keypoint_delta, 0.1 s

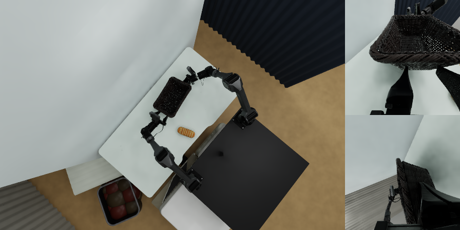R 75 1299 420, -87 35 -34, 42 90 -13, 0. L -74 1314 178, 58 40 71, 82 -23 -53, 67. Camera 1414, 0 99 13, 100 0 0

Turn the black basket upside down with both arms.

R465487464508496477511491467 L527475486492448528509496498
